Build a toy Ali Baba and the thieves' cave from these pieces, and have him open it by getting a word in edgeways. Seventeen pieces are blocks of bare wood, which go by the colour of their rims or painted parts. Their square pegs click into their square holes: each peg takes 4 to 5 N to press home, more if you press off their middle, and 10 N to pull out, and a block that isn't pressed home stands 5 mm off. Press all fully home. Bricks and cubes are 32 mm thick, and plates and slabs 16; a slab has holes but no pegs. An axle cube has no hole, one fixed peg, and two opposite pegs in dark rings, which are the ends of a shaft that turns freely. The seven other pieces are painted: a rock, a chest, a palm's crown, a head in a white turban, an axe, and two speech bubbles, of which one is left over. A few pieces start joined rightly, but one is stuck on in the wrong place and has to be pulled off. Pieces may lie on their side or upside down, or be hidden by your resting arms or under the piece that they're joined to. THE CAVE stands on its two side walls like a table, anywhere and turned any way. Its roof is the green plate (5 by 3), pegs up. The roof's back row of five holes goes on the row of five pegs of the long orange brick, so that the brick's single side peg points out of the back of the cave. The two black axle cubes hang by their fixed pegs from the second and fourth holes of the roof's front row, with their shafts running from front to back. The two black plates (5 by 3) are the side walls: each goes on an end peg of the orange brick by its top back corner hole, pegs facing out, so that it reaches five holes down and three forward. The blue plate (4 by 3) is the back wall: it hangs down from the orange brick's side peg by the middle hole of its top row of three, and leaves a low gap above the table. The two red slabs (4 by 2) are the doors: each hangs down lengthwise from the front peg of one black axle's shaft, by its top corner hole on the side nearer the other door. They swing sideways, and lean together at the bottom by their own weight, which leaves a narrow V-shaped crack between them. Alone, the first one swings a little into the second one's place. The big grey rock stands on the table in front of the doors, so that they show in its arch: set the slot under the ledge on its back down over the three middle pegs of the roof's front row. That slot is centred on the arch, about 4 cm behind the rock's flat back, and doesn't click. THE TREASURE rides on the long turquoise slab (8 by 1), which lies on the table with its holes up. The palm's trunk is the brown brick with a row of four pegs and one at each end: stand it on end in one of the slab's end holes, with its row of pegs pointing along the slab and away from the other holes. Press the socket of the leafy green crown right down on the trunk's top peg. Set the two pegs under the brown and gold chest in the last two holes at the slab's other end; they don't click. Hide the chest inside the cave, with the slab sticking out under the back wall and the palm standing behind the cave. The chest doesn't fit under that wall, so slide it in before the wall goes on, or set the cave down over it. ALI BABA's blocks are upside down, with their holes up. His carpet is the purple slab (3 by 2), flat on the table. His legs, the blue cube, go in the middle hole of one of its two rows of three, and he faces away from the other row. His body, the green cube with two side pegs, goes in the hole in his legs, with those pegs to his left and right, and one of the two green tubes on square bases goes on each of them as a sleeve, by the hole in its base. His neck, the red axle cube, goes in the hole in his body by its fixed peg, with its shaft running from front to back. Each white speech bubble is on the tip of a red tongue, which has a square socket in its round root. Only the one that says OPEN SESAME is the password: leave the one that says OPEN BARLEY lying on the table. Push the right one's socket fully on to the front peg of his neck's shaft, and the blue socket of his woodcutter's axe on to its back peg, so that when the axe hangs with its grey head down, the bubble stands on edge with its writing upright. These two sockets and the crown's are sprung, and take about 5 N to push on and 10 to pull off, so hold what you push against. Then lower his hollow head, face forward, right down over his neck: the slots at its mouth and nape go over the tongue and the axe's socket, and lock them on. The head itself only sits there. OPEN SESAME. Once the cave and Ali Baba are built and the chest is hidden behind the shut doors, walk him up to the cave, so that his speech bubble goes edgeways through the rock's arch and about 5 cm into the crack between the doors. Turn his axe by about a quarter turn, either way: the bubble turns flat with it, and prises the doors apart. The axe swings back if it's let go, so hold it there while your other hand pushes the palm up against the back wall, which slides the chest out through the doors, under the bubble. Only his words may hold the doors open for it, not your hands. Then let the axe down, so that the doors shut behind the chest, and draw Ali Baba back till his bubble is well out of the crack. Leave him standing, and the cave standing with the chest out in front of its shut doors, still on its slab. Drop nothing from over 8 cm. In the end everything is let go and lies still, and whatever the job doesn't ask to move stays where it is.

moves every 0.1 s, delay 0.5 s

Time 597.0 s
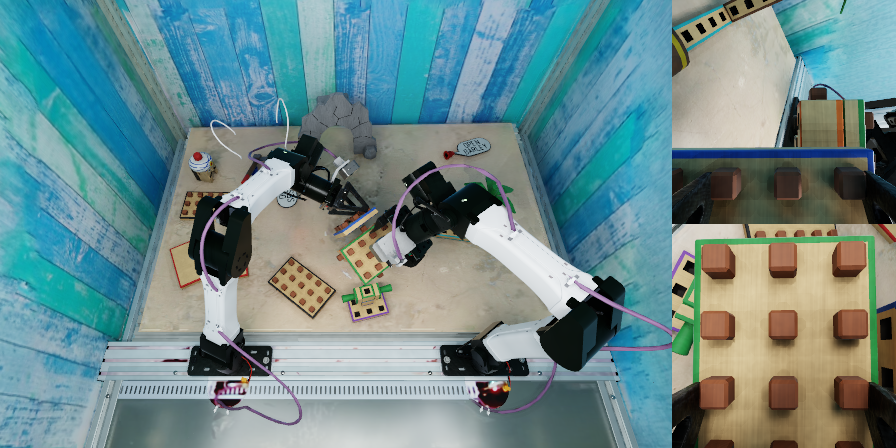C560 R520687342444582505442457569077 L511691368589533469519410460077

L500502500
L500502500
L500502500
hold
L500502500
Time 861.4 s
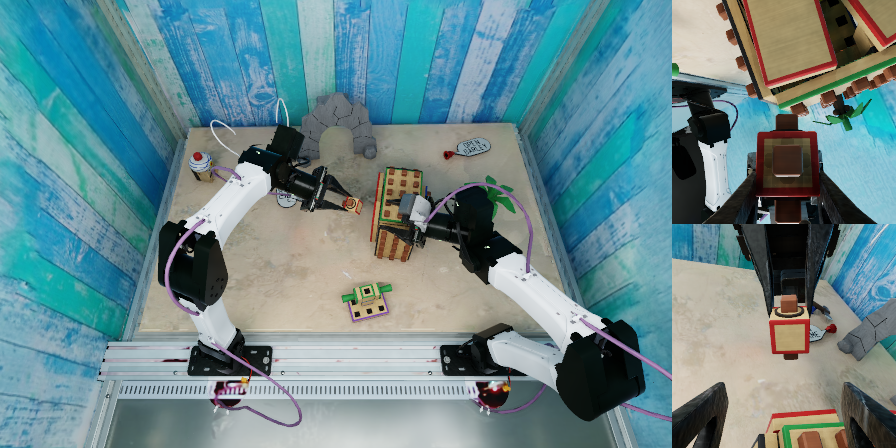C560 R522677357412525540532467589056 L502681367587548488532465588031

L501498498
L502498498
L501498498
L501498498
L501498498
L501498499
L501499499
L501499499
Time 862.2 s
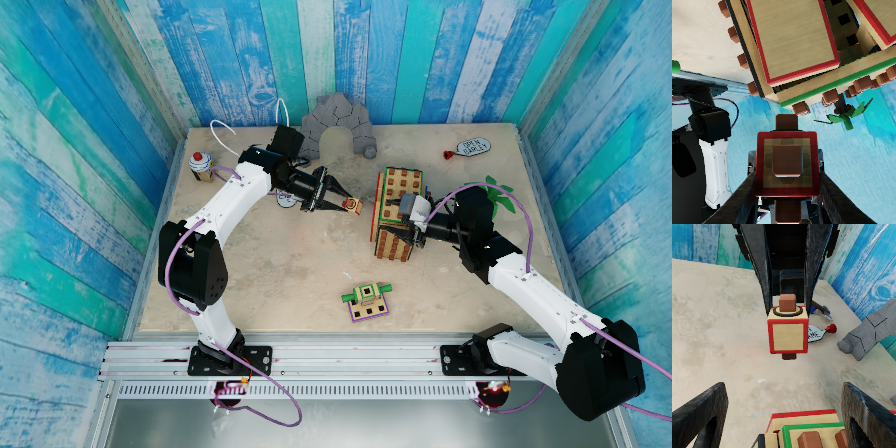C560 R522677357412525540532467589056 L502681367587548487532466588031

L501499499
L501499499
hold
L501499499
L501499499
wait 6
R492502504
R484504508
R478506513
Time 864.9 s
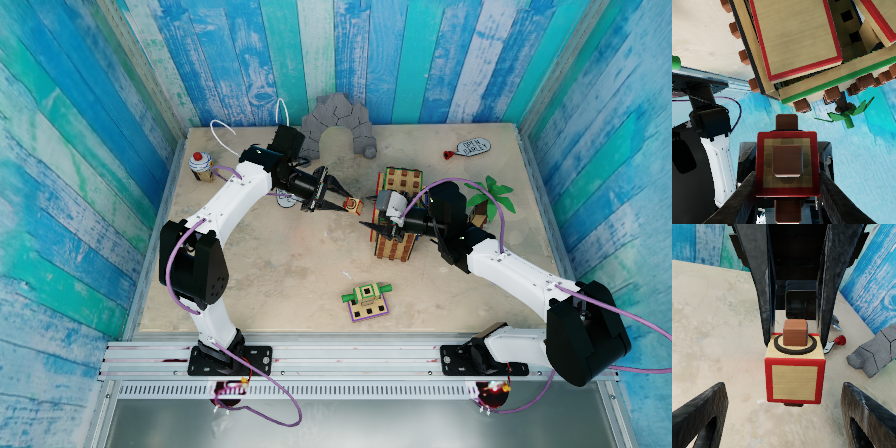C560 R510680362410525537528466590056 L502680366587547486532467589031

R490504509499503501500
R493503508499503501500
R495502507499503501500
R496502507499504501500
R496503506499503500500
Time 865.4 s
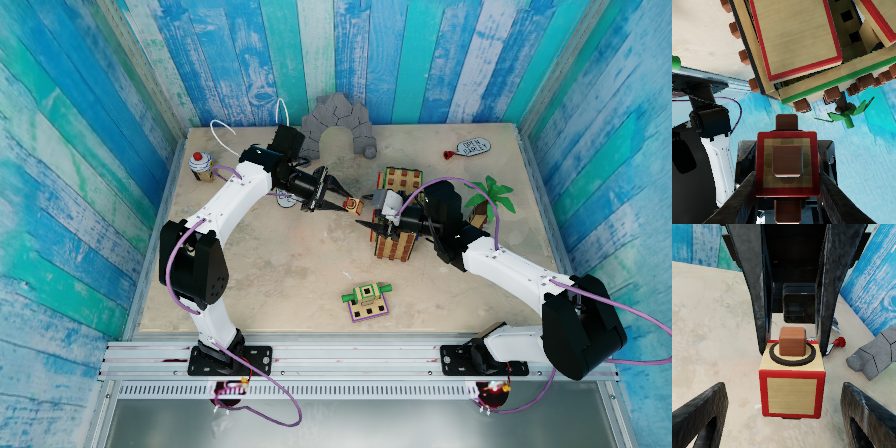C560 R508681363411524537528466590056 L502680366587547486532467589031

R497504506499503500500
R497504506499503500500
R497505506499503500500
R497505506499503500500
R497505506499503500500
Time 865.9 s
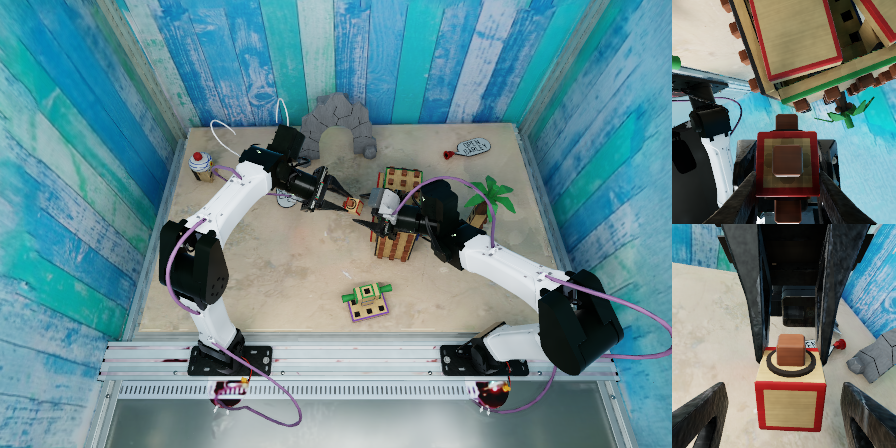C560 R507681364410524538529466590056 L502680366587547486532467589031

R497505505499503500500
R497505506499503500500
R498504505498503500500
R498503504
R498502503
R498502503
R498502503
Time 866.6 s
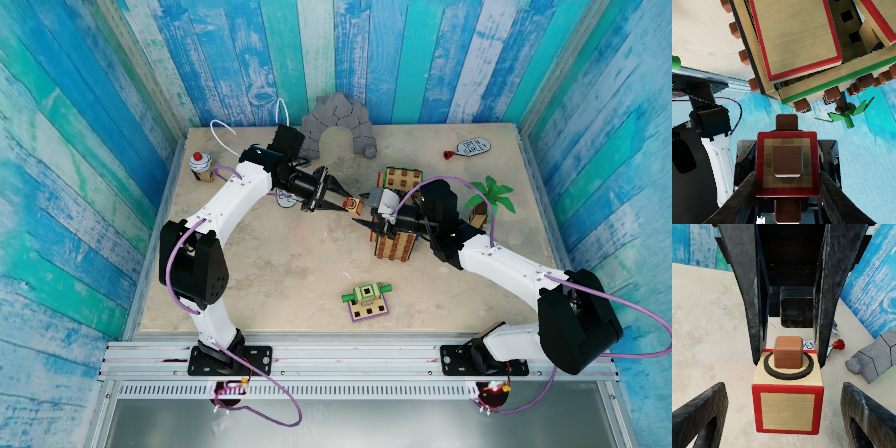C560 R506681364411524538529466589056 L502680366587547486532467589031

R498502503
R498502503
R498502503
R499501502
hold
hold
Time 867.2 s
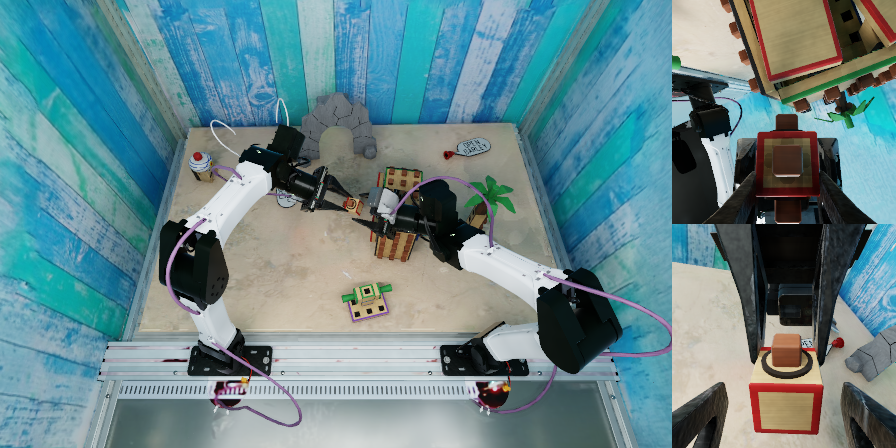C560 R506681364411524539530466589056 L502680366587547486532467589031

hold
R499499500501500501460
R499499500501500501460
R500500500501500500464
R500501500501500500470
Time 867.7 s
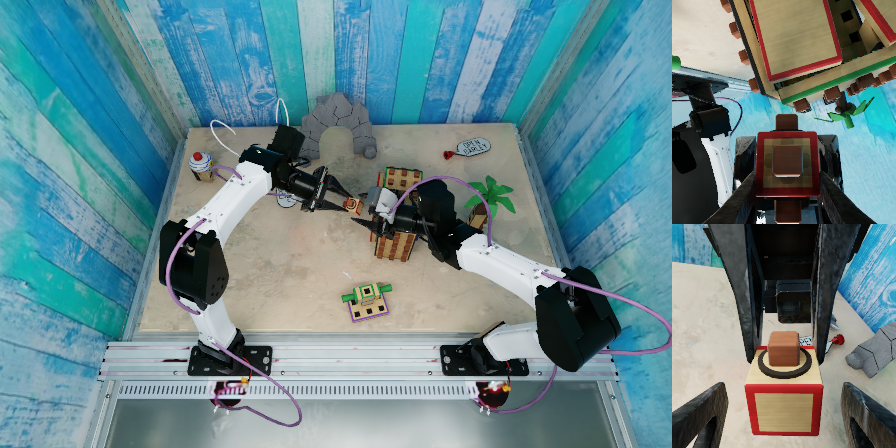C560 R506682365412525540531468589056 L502680366587547486532467589031

R500501500501500500470
R500500500501500500470
hold
hold
hold
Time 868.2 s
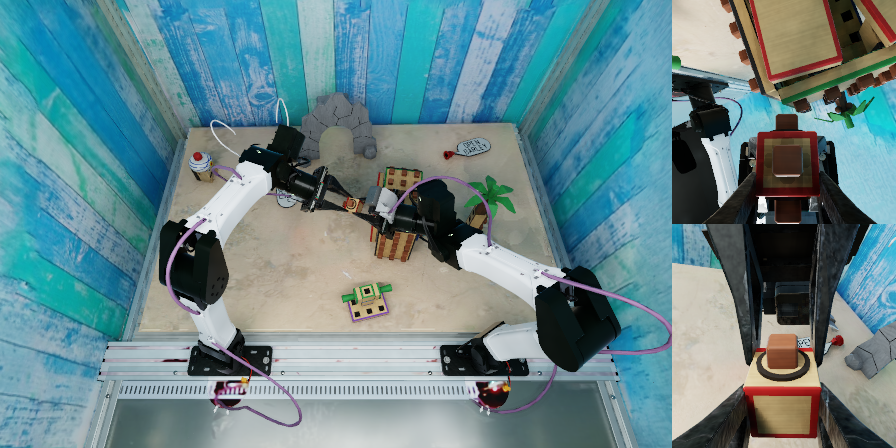C560 R506682365412525540531468589031 L502680366587547486532467589031

hold
L500500500500500500525
L500500500500500500525
L500500500500500500522
R500502499
R500503499
R500504499
R501504499
R501504499
R501504499
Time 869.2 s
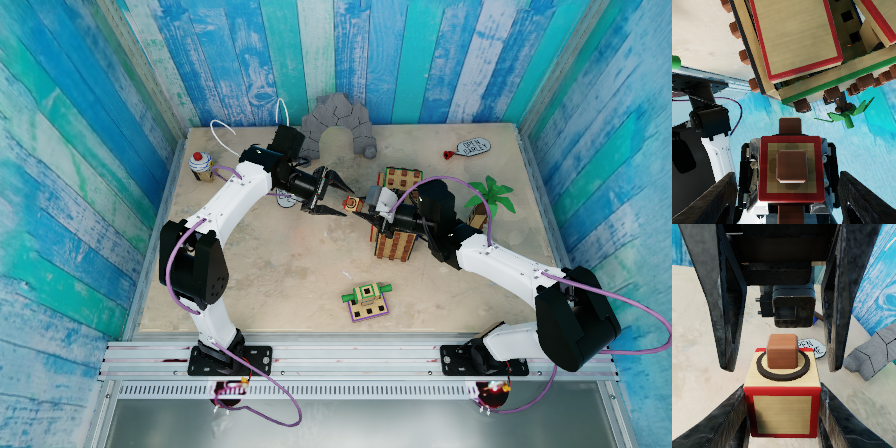C560 R506681365412524540532467589031 L502680366587547486532467589054

R501504499
R501504499
R501504499
R501504499
R501504499
R501504499
R500504499
R500504499
R500504499
R500504499
R501504499
R501504499
R501503499
R501503499
R501503499
R501503499
R501503499
R501503499
R501502499
R500502500
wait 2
L491495501
L482491502
L473486503
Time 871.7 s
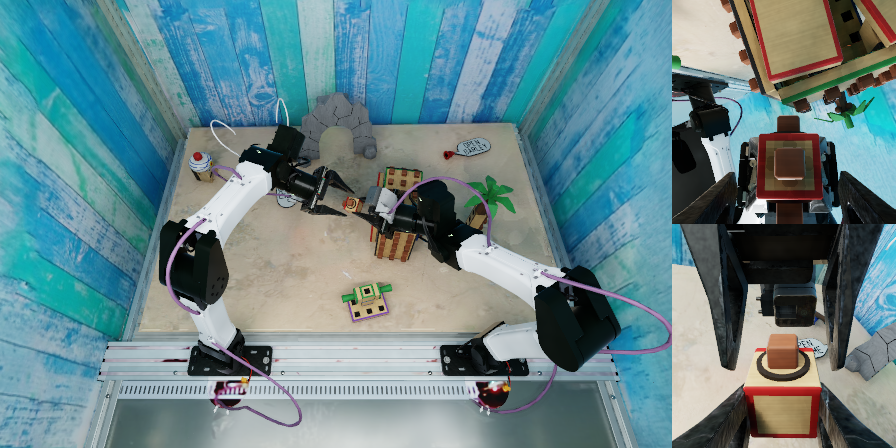C560 R506681365412524540532467589031 L502680366587547486532467589054

L467485504
L466485503501500500500
L469485500502501501500
L475480498507501501500
L479476499511501501500
L481470498517500503500
L481462497522499504500
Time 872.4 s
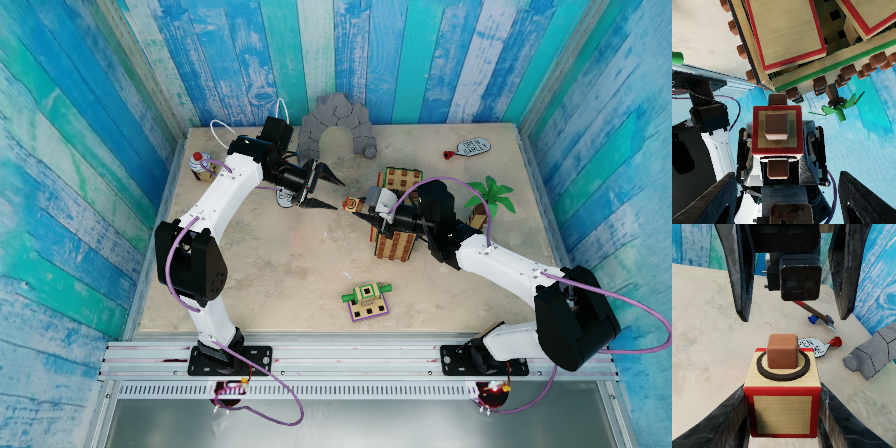C560 R506681365412524540532467589031 L496675369587548488531466589054

R498495499496500500490 L481456491526498506506
R496490499492501500490 L481450486529498508506
R496488499493501501490 L483462487523498507500
R493481499491502502490 L486467483523498508500
R493481498487504501490 L488472479522499509500
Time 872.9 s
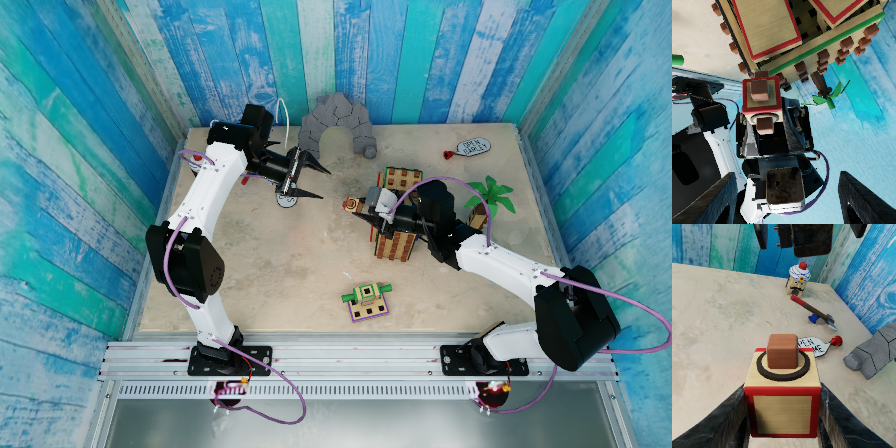C560 R506682365412524540531467589031 L489666371587549493531456584054

R493481499488504501490 L489476482519498509500
R493482498486505501490 L492471475522499509500
R494487496482506500490 L494470470523500509500
R494488495482506499490 L494472470522500509500
R495490495482507499490 L493473467523500508500
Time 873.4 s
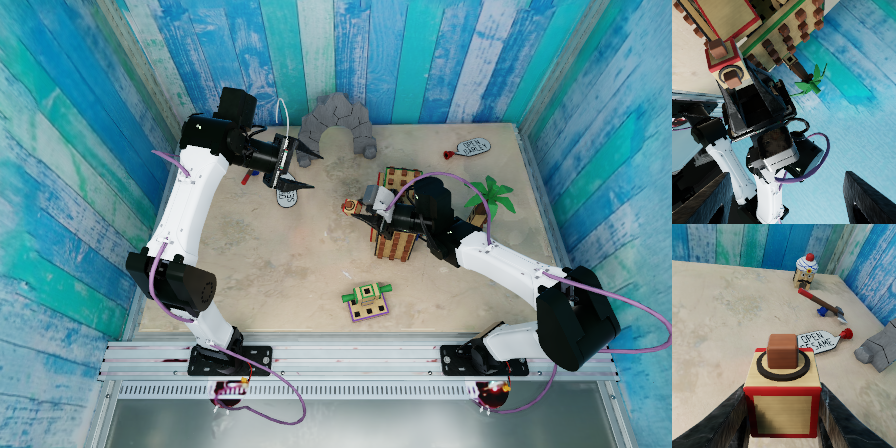C560 R504682364412530538531475592031 L485651367585552508533437570059

R496495494481508498490 L492475465523500508500
R496498493480508497490 L493478462523500508500
R496498493480508496490 L492483461522500508500
R497498493481509496490 L491488462521500507500
R498499492481509496490 L490493464520500507500
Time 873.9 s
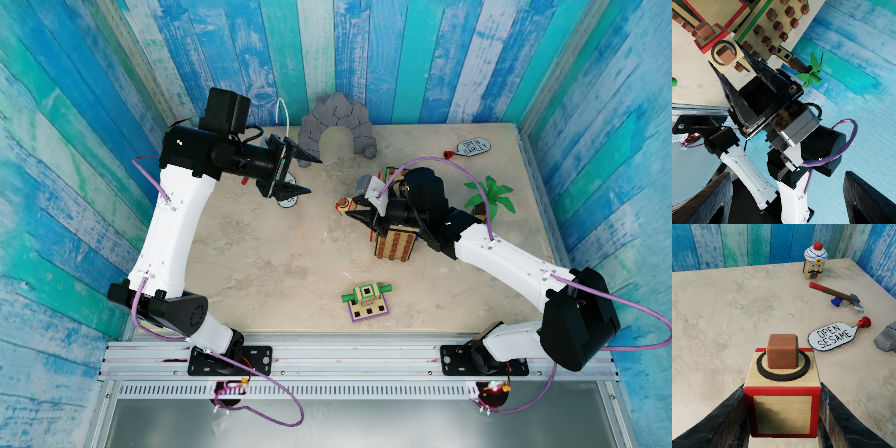C560 R501677362414538535534490593031 L486640356582555516539426555059

R499499494485507497490 L491498479516498506500
R499499494485508497490 L490501480517499506500
R499499493485508496490 L490505478518499505500
R498498491484509496490 L490505471520501505500
R499497493488507497490 L490498482520499502500
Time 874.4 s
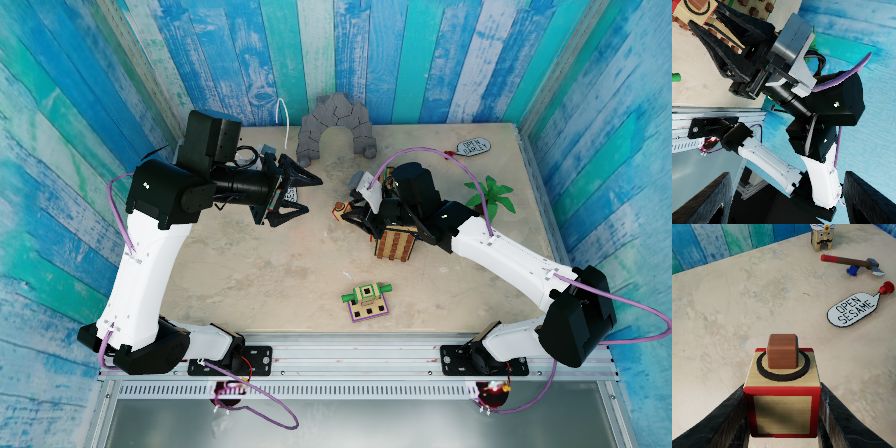C560 R499678359420550531541508591031 L486632336581554522545418535059

R501499492487508496490 L490502488521498500500
R501500491486509495490 L493512491521498500500
R500500489485510494490 L495519485521501501500
R501500488485511494490 L498520491523500499500
R504502487485511493490 L502521500523498497500
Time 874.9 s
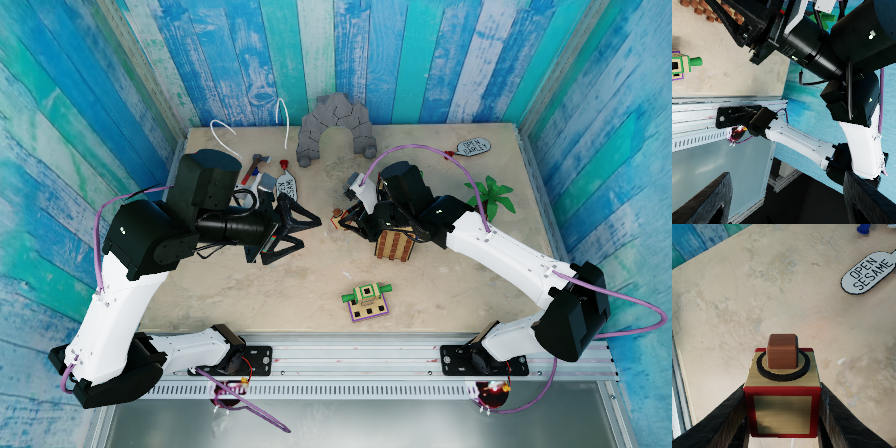C560 R499680355425560527547521586031 L485634319580556520553417519059

R505503487485511492490 L507526506522496497500
R504501491488509494490 L507513513518493495500
R505501491489510493490 L510512515517493494500
R506502489489511492490 L512513515517492493500
R506503487488511491490 L514523511518495494500
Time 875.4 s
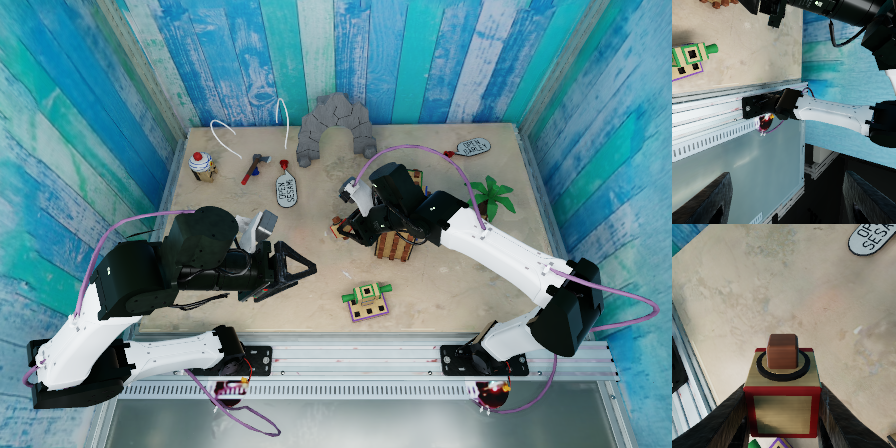C560 R498682351432570522556530577031 L483646306580557518559419496059

R505501490490509493490 L512514511516494494500
R507502490490510492490 L511512515516493493500
R508503488490511491490 L513513514517493492500
R509504486489512490490 L514523512518495494500
R508502489492510491490 L511515512516495494500
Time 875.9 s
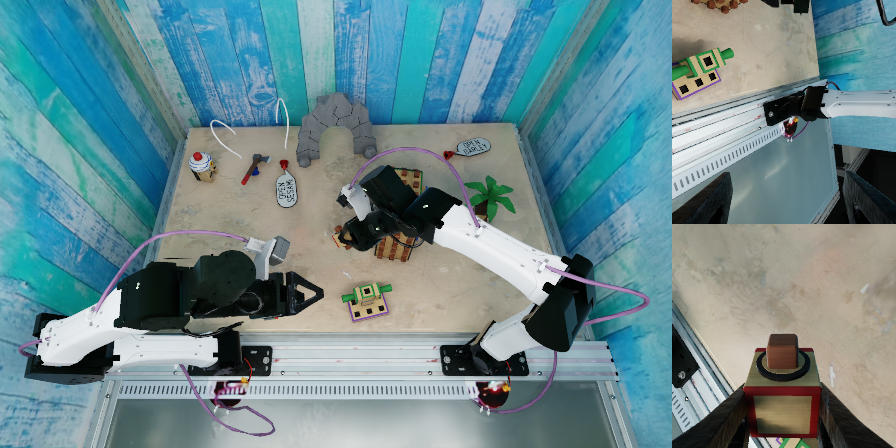C560 R499685346441579517565534568031 L486659303578558521562423483059

R510503489492511490490 L510512514517494493500
R511504488492511489490 L510514513518494493500
R512505486491512488490 L511525511519495496500
R511503489493510490490 L509516513516494495500
R513504488493511488490 L507515515517493494500
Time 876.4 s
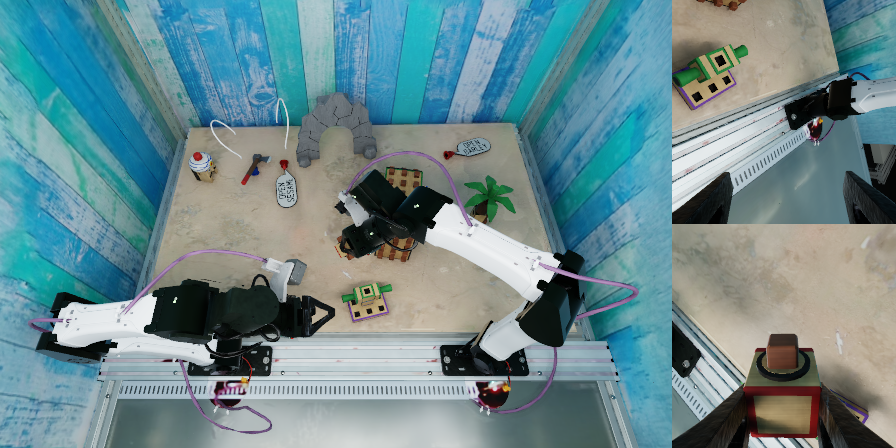C560 R501688341452587512575534557031 L490675301576560526565430471059

R515506486492513486490 L507518516518493495500
R515506485493513486490 L505524514518494496500
R519510483493514483490 L503525516519494497500
R521510484493514482490 L502523517519493497500
R518507488495512485490 L502514516516493496500
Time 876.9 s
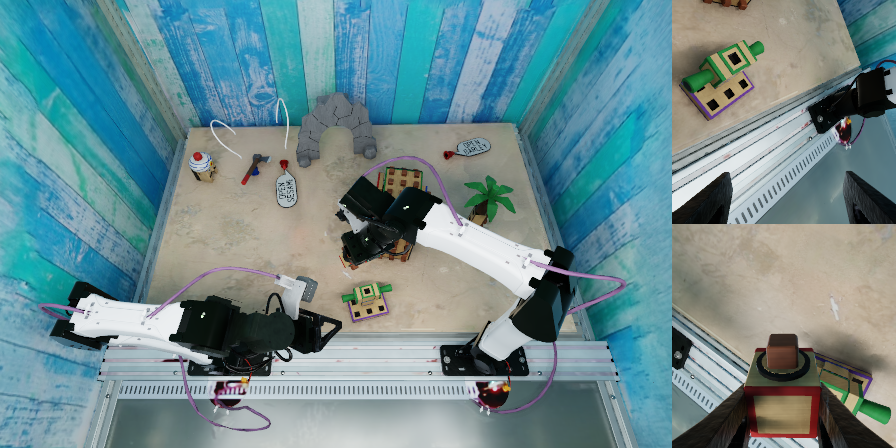C560 R503690337463593507583529548031 L493687300575558532566436460059

R518508489496512485490 L501511517515493496500
R519509489497511485490 L500508517515493495500
R516508491498509487490 L499507516513494496500
R515508492498508488490 L498505514512494497500
R515508494499508489490 L498501514511494496500
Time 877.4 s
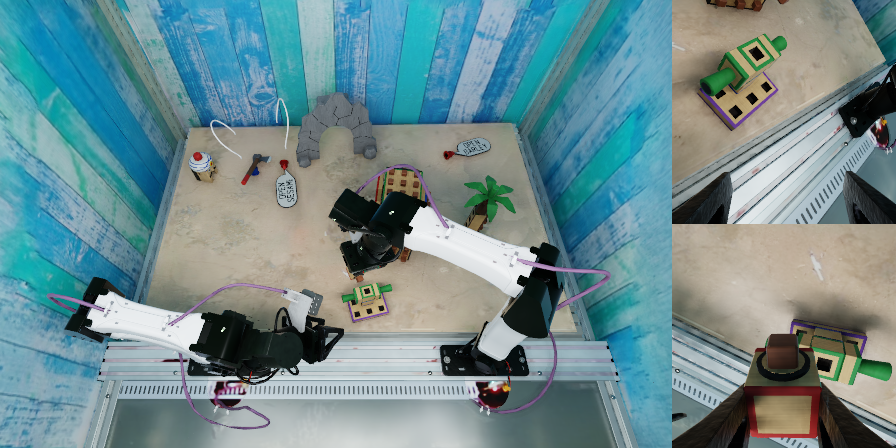C560 R506695331480598502592518536031 L493702301572557540569447450059

R515509494499507489490 L498502514511494496500
R515509494499506490490 L497503514510494497500
R515511495499505491490 L497499513509494496500
R515512495499504491490 L498496512508494496500
R513513496499503492490 L498495512507494496500
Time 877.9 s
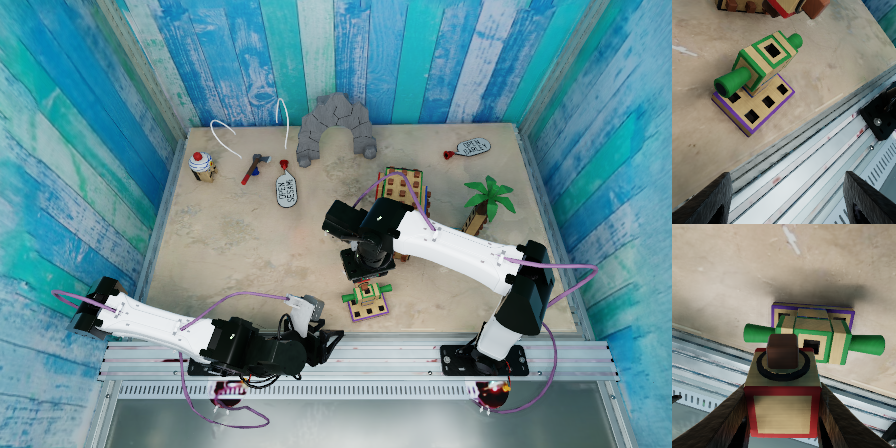C560 R509698328490600501595509528031 L493707302571554545570452447059

R510511497499503494490 L498496512507494496500
R509509498500503495490 L498496512507494496500
R507506499500503496490 L497496512506495496500
R506504500500503496490 L497496512506495496500
R506503500500503496490 L497496511506495496500
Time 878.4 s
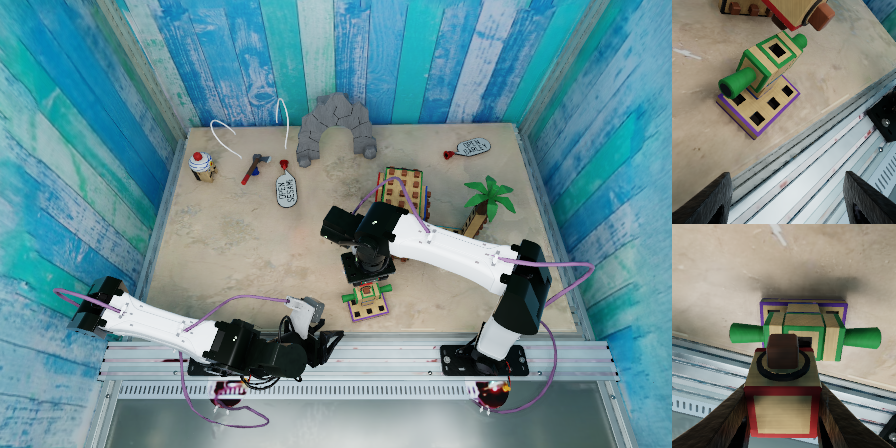C560 R510701327494600500597505526031 L493708303571553547570454446059

R507503500500503496490 L497496511506495496500
R506502500500503496490 L497496511506495496500
R506502500500502496490 L497496512506494496500
R506502500501502496490 L497496512506494496500
R507502500501503496490 L497496512506495496500
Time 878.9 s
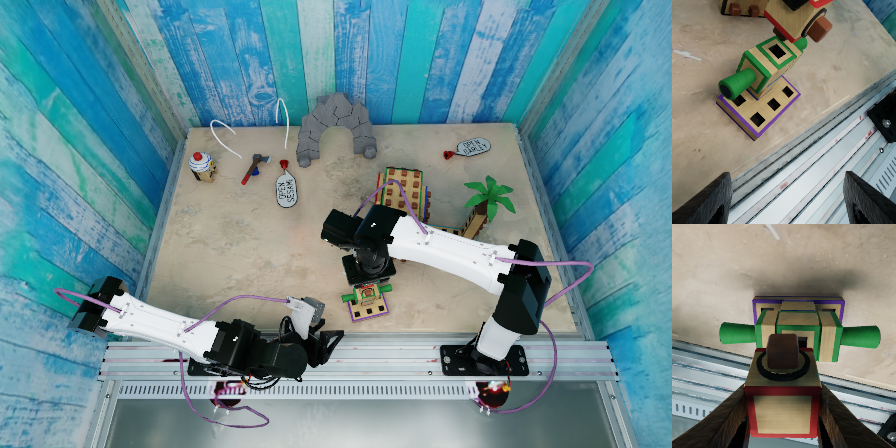C560 R511703326496600500597504525031 L493708303571553547570454446059

R507502500501503497490 L497496512506495496500
R506502500500502497490 L497496511506494496500
R507501499500502497490 L497496511506494495500
R507501499500502496490 L497496512506494495500
R507501499500502496490 L497496512506494495500
R507501499500502496490 L497496512506494496500
R507501499500502496490 L497495512506494496500
R507501499500502496490 L497495512506494496500
R507501499500502497490 L497496512506494496500
R506501499500502497490 L497495512506494496500
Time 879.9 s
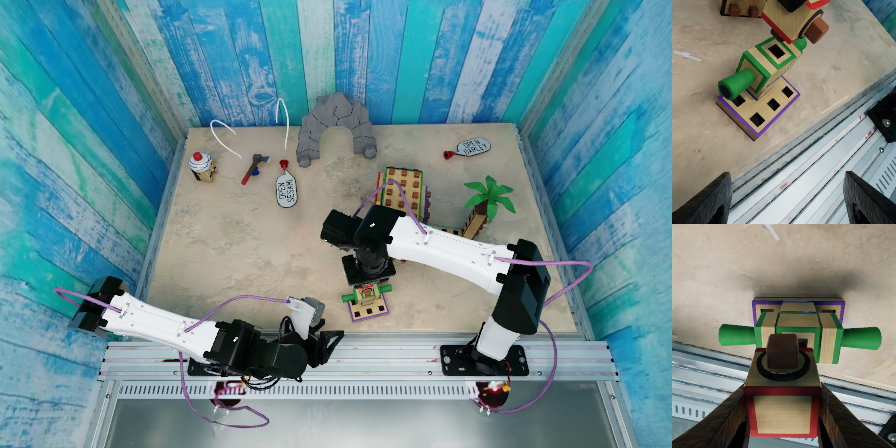C560 R511703326496600500597504525031 L493708303571553547570454445059

R506501498500501497490 L497495512506494496500
R506501498 L497495512506494496500
R505501498 L497496512506494496500
R505501498 L497495512506494496500
R505501497 L497496511505495496500
R505501497 L497496510505495496500
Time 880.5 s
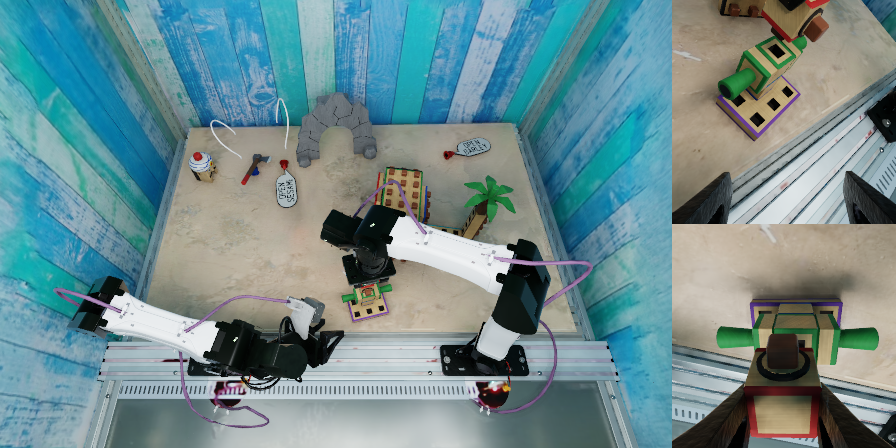C560 R511703327497600501597503524031 L493708303571553547570454445059

R505501497 L497496510505495497500
R505501497 L497496510505495497500
R505501497 L497495509505496497500
R505501498 L497495509504496497500
R504501498 L497495509504496497500
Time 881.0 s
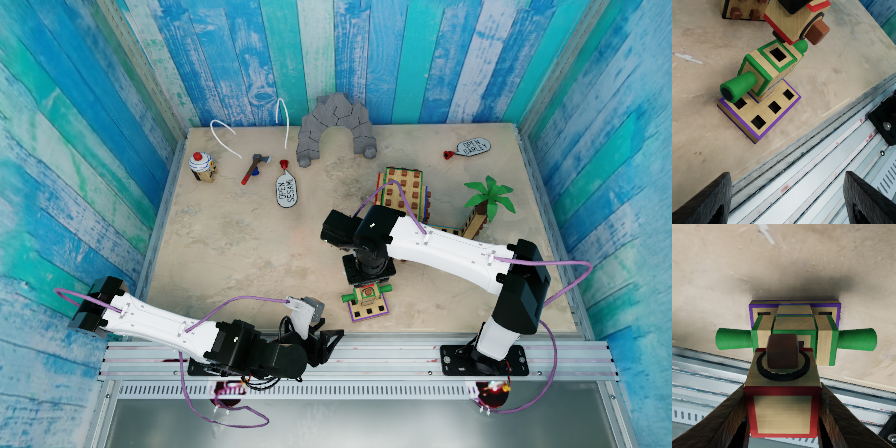C560 R511703327497600501597503524031 L493708303571552548570454446059

R503501499 L497495509504496497500
R502501499 L497496509504496497500
L497496509505496497500
L498497508504496497500
L498497508504496497500
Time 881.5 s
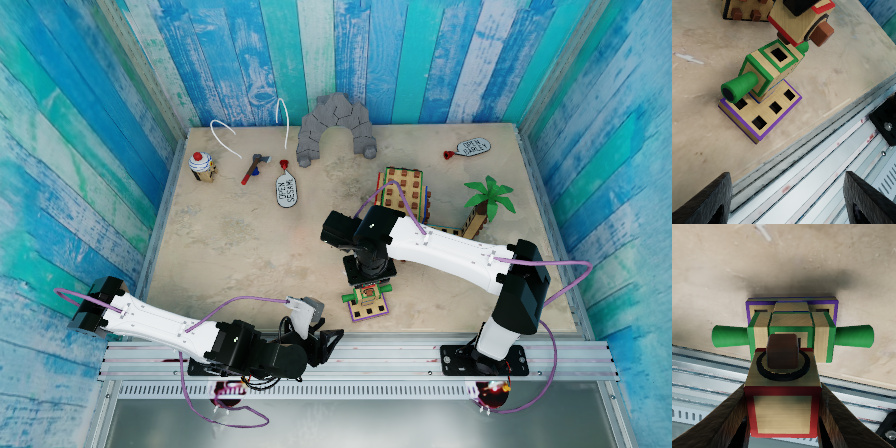C560 R512703327498600501597501524031 L493708303571552548570455446059

L498497507503496497500
L498497507503496498500
L498497507503497498500
L498496507503497497500
L498496507503497497500
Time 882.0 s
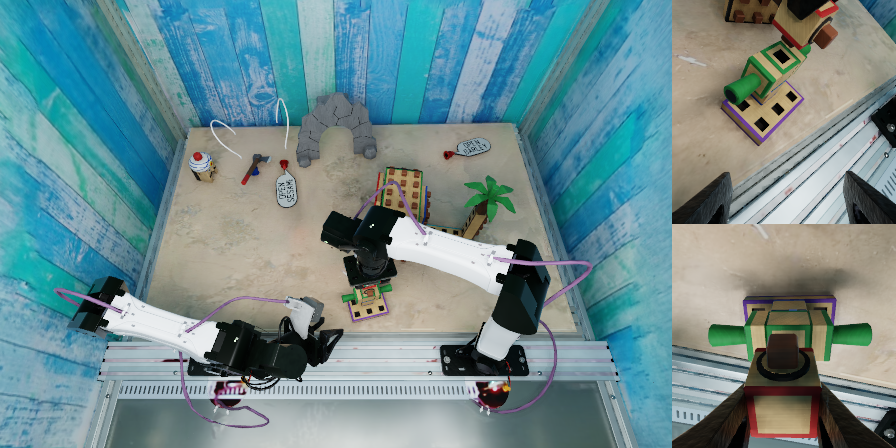C560 R512703326499600500597501523031 L492709304570551549571455445059

L498497506503497498500
L498498506503497498500
L498497506503497498500
L498497507503496498500
L498497507503496497500
L498497507503496497500
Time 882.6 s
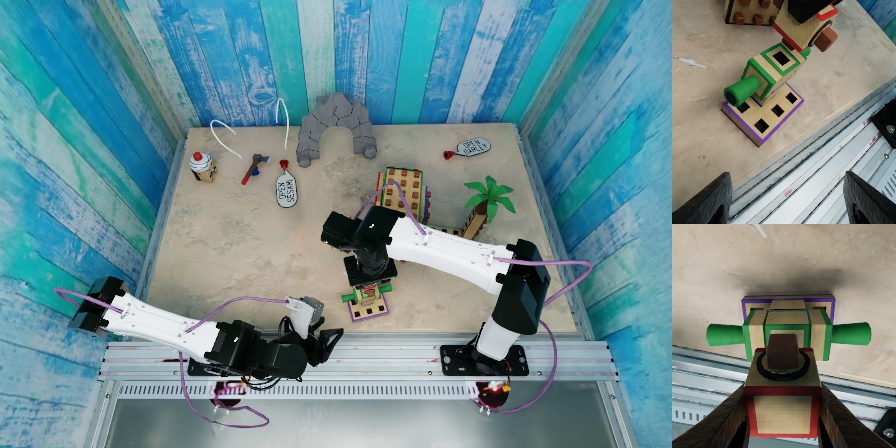C560 R513703326499600500597500523031 L492708304570551550571456445059

L498496506502497497500
L498497506502497497500
L498497506502497498500
L498498506502497498500
L498498506502497498500
L498498505502497498500
L498498505502497498500
L498498506502497498500
L498497506502497497500
L498497506502497498500
R500502500 L498498505502497498500
R500505500 L498498506502497498500
R500505500 L498497506502497498500
R498506501 L498497506502497498500
R495505502502500503490 L498498505502497498500
R494505503502500503490 L498498505502497498500
R492503504502500504490 L498497506502497498500
R492500505502500505490 L498497506502497497500
R492500504502500504490 L498497506502497497500
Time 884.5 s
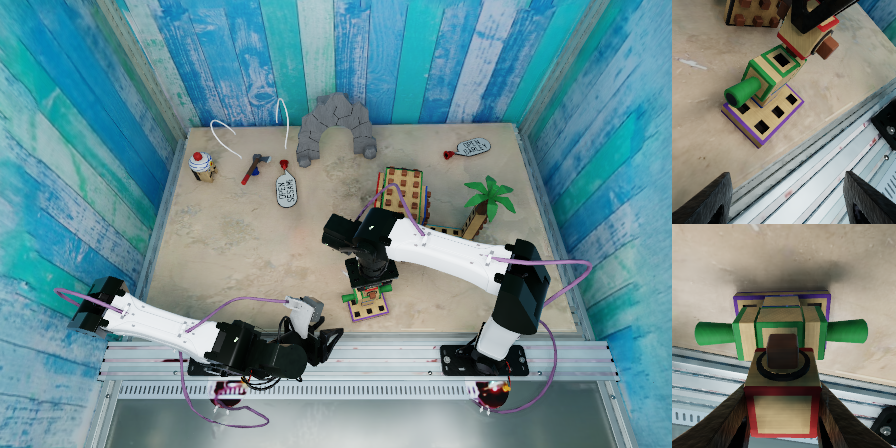C560 R514705325502600499597498523031 L493708304570550550571455445059

R493499504502500504490 L498498505502497498500
R493498504502500504490 L498498506502497498500
R493498504502500504490 L498498506502497498500
R493498504502500504490 L498497506502497498500
R493498504502500504490 L498498505502497498500
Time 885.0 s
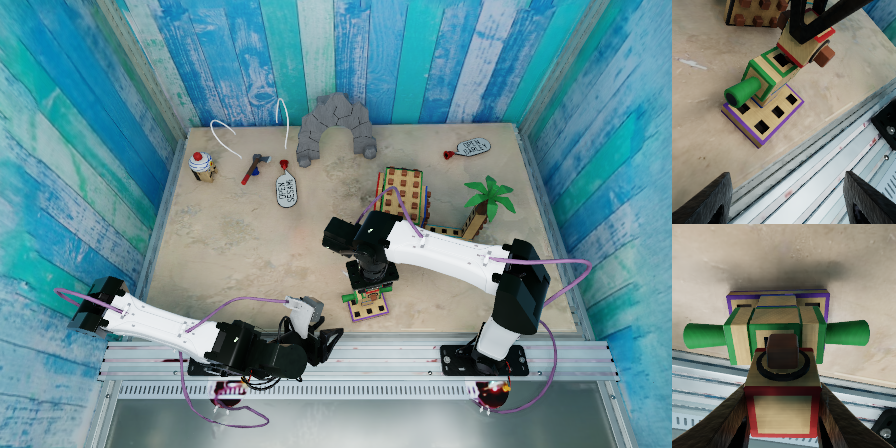C560 R515707325503600499597498524031 L493708304570550550571455445059

R493498504502500504490 L498498505502497498500
R494498503502500504490 L498497506502497498500
R496498502501500503490 L498497506502497497500
R498498501 L498497506502497497500
R498497501 L498498505502497498500
R499497501 L498498506502497498500
R499497501 L498498506502497498500
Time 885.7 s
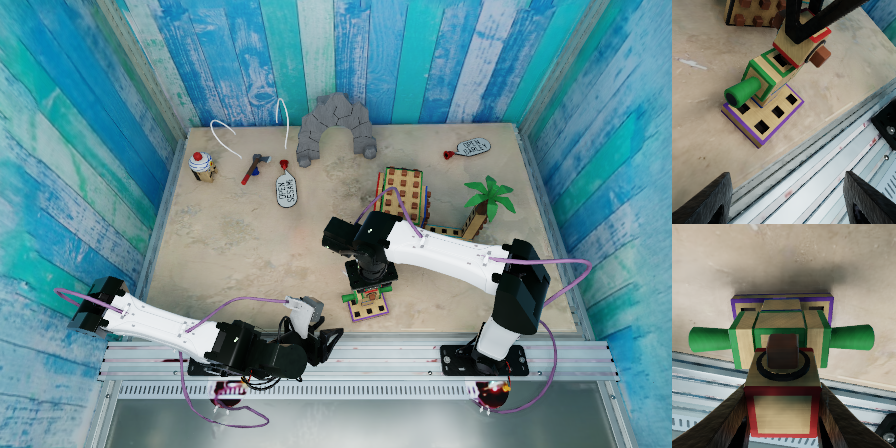C560 R514707326501600500597499524031 L493708304570550550571455445059

R499497501 L498497506502497498500
R499497501 L498498505502497498500
R499497501 L498498505502497498500
R499497501 L498497506502497498500
R499497501 L498497506502497497500
R499497501 L498497506502497497500
R499497500 L498498505502497498500
R499497500 L498498506502497498500
R499497500 L498498506502497498500
R499498500 L498497506502497498500
R499498500 L498498505502497498500
L498498505502497498500
R499499501 L498498506502497498500
L498497506502497497500
L498497506502497497500
L498498505502497498500
L498498506502497498500
L498498506502497498500
L498497506502497498500
L498498505502497498500
L498498505502497498500
L498497506502497498500
L498497506502497498500
L498497506502497497500
L498497505502497498500
L498498505502497498500
L498498506502497498500
L498497506502497497500
L498497506502497498500
L498498505502497498500
L498498506502497498500
L498497506502497498500
L498497506502497498500
L498498505502497498500
L498498505502497498500
L498497506502497498500
L498497506502497497500
L498497506502497497500
L498498505502497498500
L498498506502497498500
L498498506502497498500
L498497506502497498500
L498498505502497498500
L498498505502497498500
L498497506502497498500
L498497506502497497500
L498497506502497497500
L498498505502497498500
L498498506502497498500
L498498506502497498500
L498497506502497498500
L498498505502497498500
L498498505502497498500
L498497506502497498500
L498497506502497498500
L498497506502497497500
L498497505502497498500
L498498505502497498500
L498498506502497498500
L498497506502497497500
L498497506502497497500
L498498505502497498500
L498498506502497498500
L498498506502497498500
L498498506502497498500
L498498505502497498500
L498498505502497498500
L498497506502497498500
L498497506502497498500
L498497506502497498500
L498497505502497498500
L498497505502497498500
L498497506502497497500
L498497506502497497500
L498497506502497498500
L498498506502497498500
L498498506502497498500
L498498505502497498500
L498498505502497498500
L498498505502497498500
L498497506502497497500
L498497506502497497500
L498498506502497498500
L498498506502497498500
L498498506502497498500
L498498505502497498500
L498498505502497498500
L498498505502497498500
L498497506502497497500
L498497506502497497500
L498497506502497498500
L498498506502497498500
R501500501 L498498506502497498500
L498498505502497498500
L498498505502497498500
L498498506502497498500
L498497506502497497500
L498497506502497498500
L498498505502497498500
L498498505502497498500
L498497506502497498500
L498497506502497497500
L498497506502497498500
L498498505502497498500
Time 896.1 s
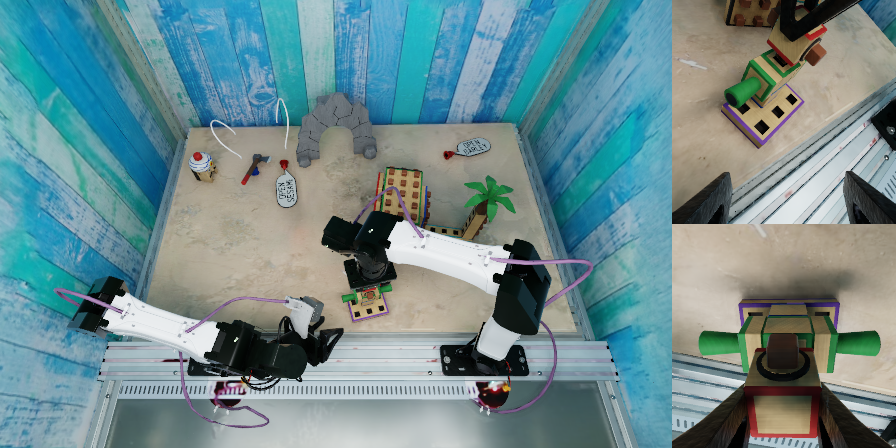C560 R513707326499600501597501524031 L493708304570550550571455445059

L498498506502497498500
L498498506502497498500
L498497506502497498500
L498498505502497498500
L498497505502497498500
L498497506502497498500
L498497506502497497500
L498497506502497497500
L498498505502497498500
L498498506502497498500
L498498506502497498500
L498497506502497498500
L498498505502497498500
L498498505502497498500
L498497506502497498500
R500502500499501499490 L498497506502497497500
R501504501 L498497506502497497500
R501505501 L498498505502497498500
R500507500499501498490 L498498506502497498500
R500509499498500497490 L498498506502497498500
R500510499498500496490 L498498506502497498500
R500510499498500496490 L498498505502497498500
R500510499498500496490 L498498505502497498500
R500510499498500497490 L498497505502497498500
R500510499498500497490 L498497506502497497500
R500509499498500497490 L498497506502497497500
R500507499 L498497506502497498500
R500507499 L498498506502497498500
R500507499 L498498506502497498500
R500506499 L498498505502497498500
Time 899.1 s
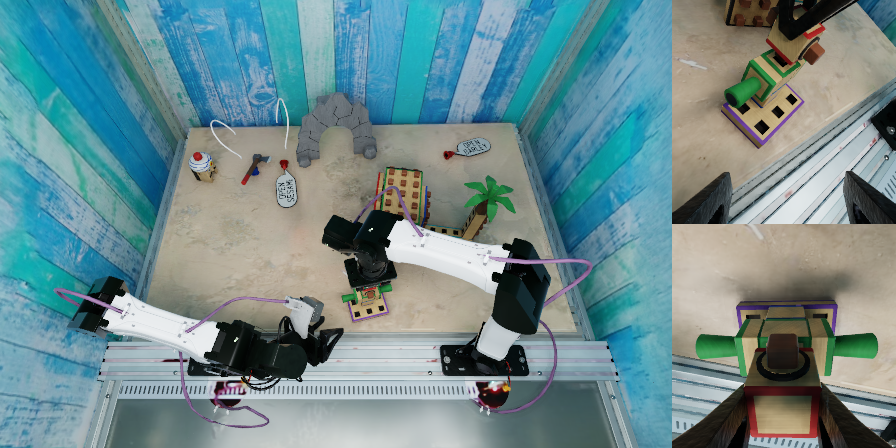C560 R513708327500600500597500523031 L493708304570550550571455445059

R500506499 L498498505502497498500
R500506499 L498498505502497498500
R500506499 L498497506502497497500
R500506499 L498497506502497497500
R500506499 L498497506502497498500
R500504499 L498498506502497498500
L498498506502497498500
L498498505502497498500
L498498505502497498500
L498498505502497498500
L498497506502497498500
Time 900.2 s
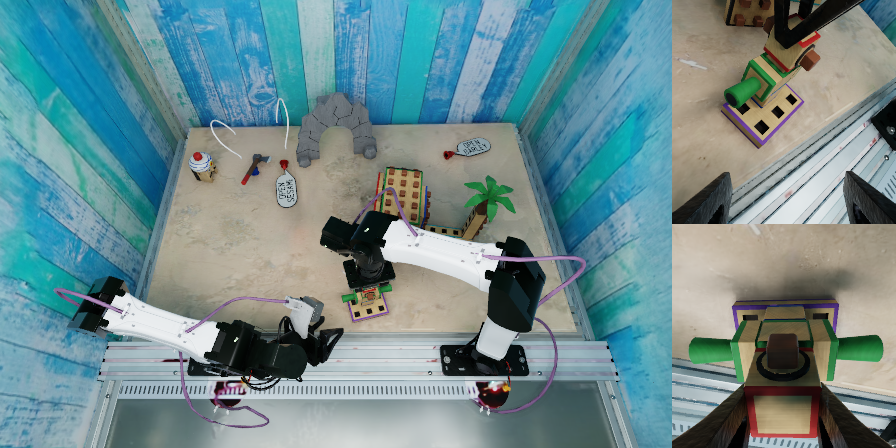C560 R513710326502600498597499523031 L493708304570550550571455445059

L498497506502497497500
L498497506502497497500
L498498506502497498500
L498498506502497498500
L498498505502497498500
R501502499501500501490 L498498505502497498500
R501503498502500501490 L498498505502497498500
R502505498503500502490 L498497506502497498500
R503507497505500502490 L498497506502497497500
R504508497505500502490 L498497506502497497500
R505508496506500501490 L498498506502497498500
R506508496505501500490 L498498506502497498500
R506510497503501499490 L498498505502497498500
R506512497502501497490 L498498505502497498500
R507514497501500496490 L498498505502497498500
R508516496501500496490 L498497506502497498500
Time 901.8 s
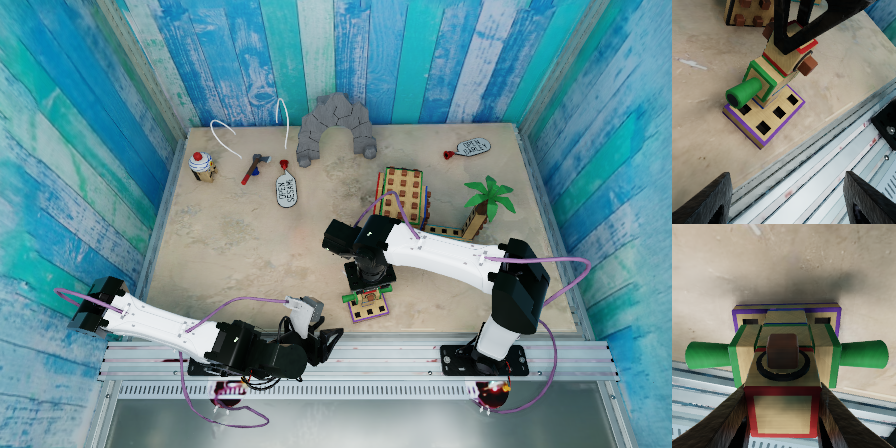C560 R513711326499600500597500524031 L493708304570550550571455445059

R508518496500500495490 L498497506502497497500
R508518496500500495490 L498497506502497497500
R508518496500500495490 L498498506502497498500
R508518496500500495490 L498498506502497498500
R508518496500500495490 L498498505502497498500
R509517496500500495490 L498498505502497498500
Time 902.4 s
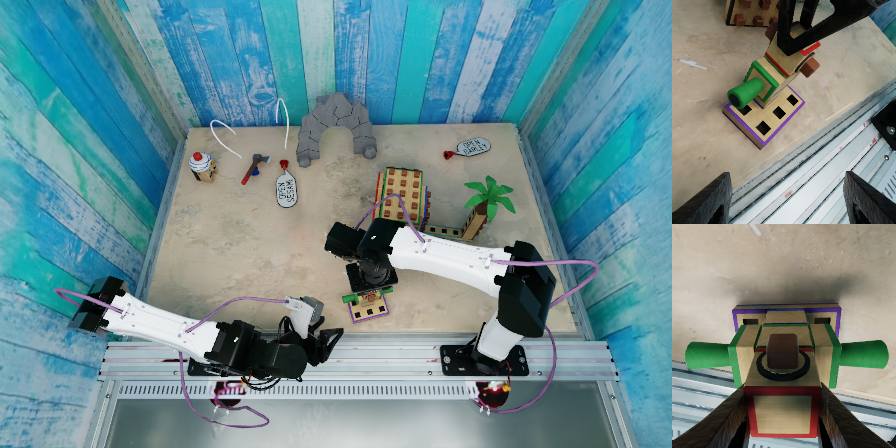C560 R513711326498600502597502523031 L493708304570550550571455445059

R509518496500500495490 L498498505502497498500
R509518495500500495490 L498497506502497498500
R509518495500500494490 L498497506502497497500
R508518496500500494490 L498497506502497498500
R508518496500500494490 L498498506502497498500
R508518496500500495490 L498498506502497498500
R508517496500500495490 L498498505502497498500
R508517496500500495490 L498498505502497498500
R508518496500500494490 L498498505502497498500
R508518496500500494490 L498497506502497497500
R508518496500500495490 L498497506502497497500
R508518496500500495490 L498497506502497498500
R508518496500500494490 L498498506502497498500
R508518496500500494490 L498498506502497498500
R508517496500500494490 L498498505502497498500
R508518496500500495490 L498498505502497498500
R508518496500500495490 L498498505502497498500
R508517496500500495490 L498497506502497497500
R508518496500500494490 L498497506502497497500
R508518496500500494490 L498497506502497498500
R508517496500500494490 L498498506502497498500
R508517496500500495490 L498498506502497498500
R508517496500500495490 L498498505502497498500
R508518496500500495490 L498498505502497498500
R505512497500500496490 L498498505502497498500
R503507498500500498490 L498497506502497497500
R501503498500500499490 L498497506502497497500
R500500499500500500490 L498497506502497498500
L498498506502497498500
L498498506502497498500
L498498505502497498500
L498498505502497498500
L498498505502497498500
L498497506502497498500
L498497506502497497500
L498497506502497497500
L498498506502497498500
L498498506502497498500
L498498505502497498500
L498498505502497498500
L498498505502497498500
L498497506502497498500
L498497506502497497500
L498497506502497497500
L498498506502497498500
L498498506502497498500
L498498505502497498500
L498498505502497498500
L498498505502497498500
L498497506502497498500
L498497506502497497500
L498497506502497497500
L498498506502497498500
R502490500 L498498506502497498500
R504481501 L498498505502497498500
R515475503 L496496515503494499478
R524472504 L493495526503491501478
R528472506 L489492539504487503488
R529473507 L488489544503486505500
R524480505 L491488533502491505500
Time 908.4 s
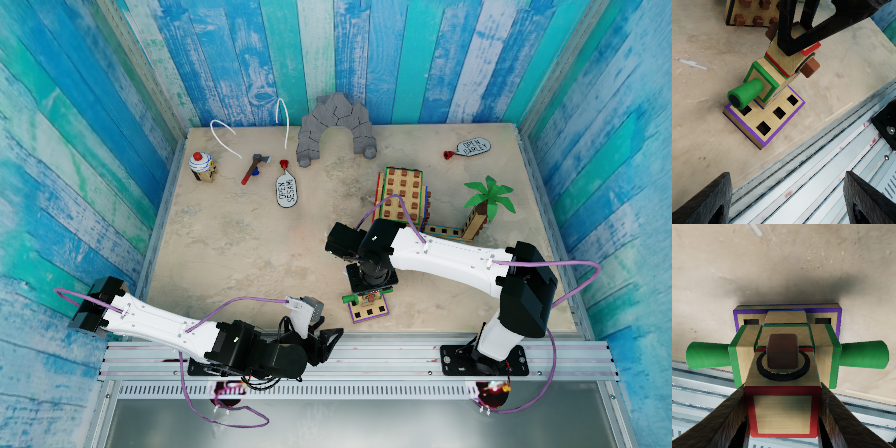C560 R514710325498600502597502523031 L493708304570550550571455445059

R520487503 L491483530502493505500
R516491502 L489483530501493506500
R515491503 L484482537501491508500
R513491503 L488486526501494507500
R510491503 L488488524500496508500
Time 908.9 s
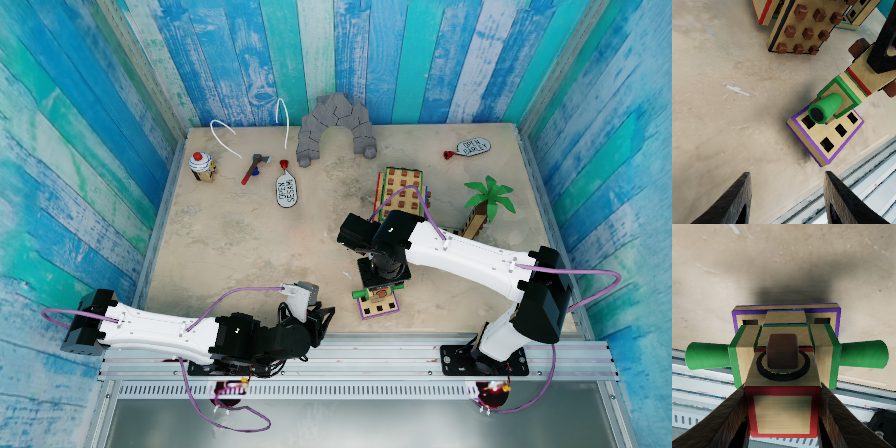C560 R520704326497600503598502522031 L489708316559551562580460456038

R508492502 L486488526499496510500
R507493502 L481483534499493510500
R506493502 L486485526500495508500
R506493502 L486485523499497508500
R506493502 L484485525498497509500
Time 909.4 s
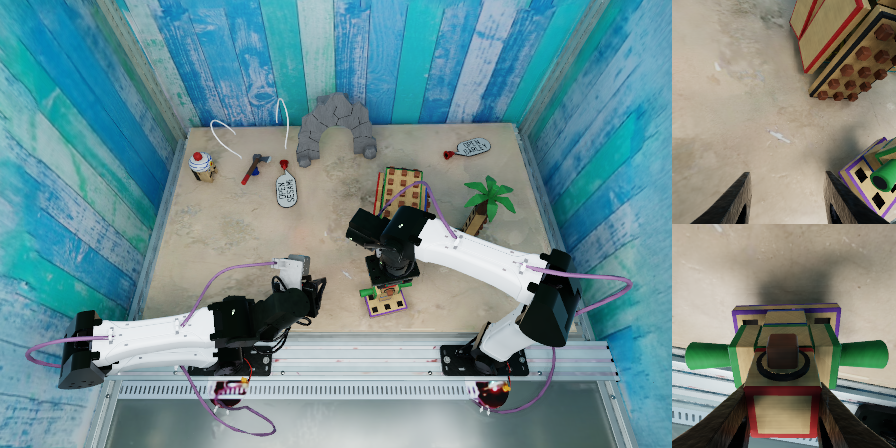C560 R524702326498600502597501522031 L484702329547554570588465468038

R506493502 L480480532498495509500
R506493502 L485483524498497507500
R505494502 L485484521497499507500
R503496501 L483484523496499508500
L478479530496497508500
